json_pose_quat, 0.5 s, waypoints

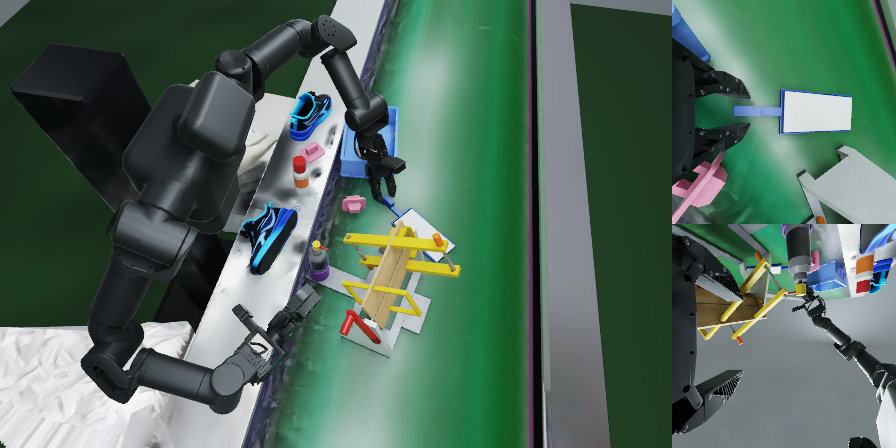R 300 -140 249, 47 85 23, -4 -24 97, 108. L 414 336 -2, 35 -24 -90, -57 -82 0, 45. Camera 441 -513 1197, -13 50 -86, 97 24 -1
{"right": {"position": [0.300, -0.140, 0.249], "rotation": [0.164, 0.177, 0.593, 0.768], "gripper": 0.108}, "left": {"position": [0.414, 0.336, -0.002], "rotation": [0.064, 0.931, -0.293, 0.209], "gripper": 0.045}}

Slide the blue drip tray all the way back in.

{"left": {"position": [0.416, 0.334, -0.008], "rotation": [0.067, 0.930, -0.292, 0.211], "gripper": 0.000}}
